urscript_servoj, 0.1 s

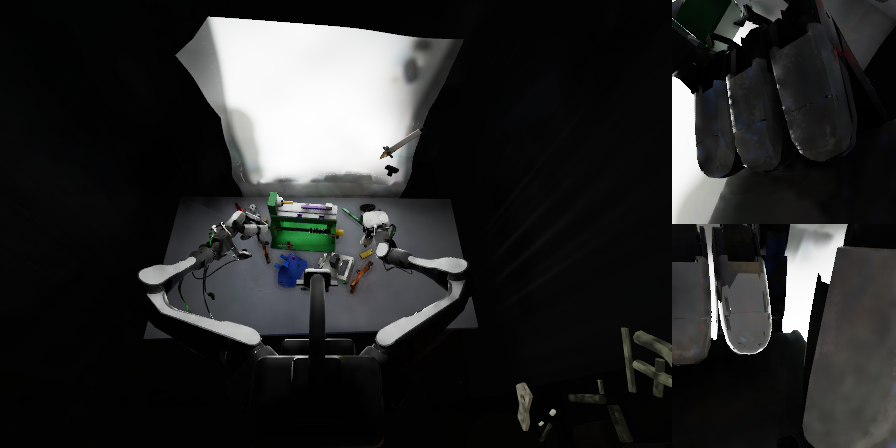R joints -40 -63 66 -115 -38 74, 500 -170 66, 12 64 -76, -99 11 -7, 29, tips 39 102 69, 43 47 74, 26 76 4, 40 74 -8, 53 73 -26. L joints 42 -47 66 -41 -15 11, 480 202 175, 36 -92 14, 85 27 -45, 0, tips 37 -85 66, 35 -58 67, 20 -73 12, 33 -72 -2, 47 -71 -16. Camera -172 -18 1301, 51 -3 -86, -1 -100 2
servoj([-0.6940, -1.0988, 1.1463, -2.0129, -0.6623, 1.2832]) # right
rq_move(177) # right
set_thumb([0.039, 0.102, 0.069]) # right
set_index([0.043, 0.047, 0.074]) # right
set_middle([0.026, 0.076, 0.004]) # right
set_ring([0.040, 0.074, -0.008]) # right
set_little([0.053, 0.073, -0.026]) # right
servoj([0.7258, -0.8257, 1.1476, -0.7173, -0.2624, 0.1950]) # left
rq_move(255) # left
set_thumb([0.037, -0.085, 0.066]) # left
set_index([0.035, -0.058, 0.067]) # left
set_middle([0.020, -0.073, 0.012]) # left
set_ring([0.033, -0.072, -0.002]) # left
set_little([0.047, -0.071, -0.016]) # left

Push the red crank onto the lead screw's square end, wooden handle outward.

rq_move(162) # right
set_index([0.043, 0.048, 0.074]) # right
servoj([0.7078, -0.8859, 1.2718, -0.7757, -0.1583, 0.2676]) # left
